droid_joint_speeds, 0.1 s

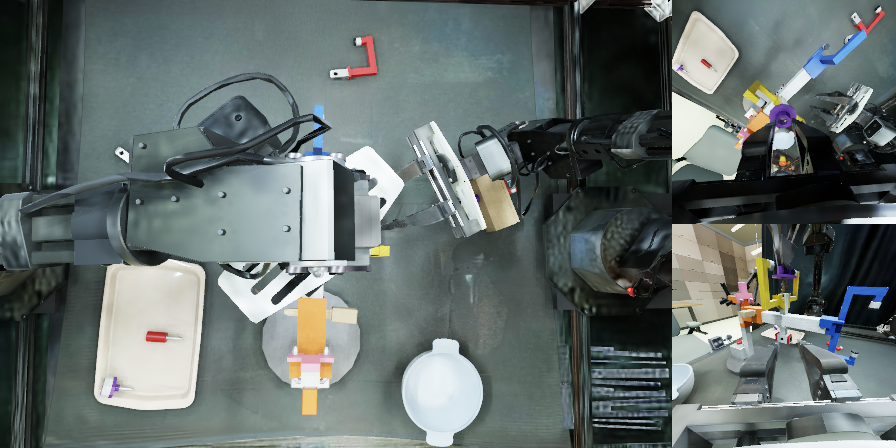R joints -39 16 55 -64 -89 15, 47 -87 156, -45 89 11, 89 45 4, 27. L joints 2 29 -53 -2 113 -132, -1 -6 277, -3 2 -100, 68 -74 -3, 23. Camera -3 -2 699, 7 -5 -100, 0 -100 5

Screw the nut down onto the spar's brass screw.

[0.00, 0.00, 0.00, 0.00, 0.00, 0.00, 0.60, 0.00, -0.07, 0.17, 0.00, -0.10, 0.00, 1.00]
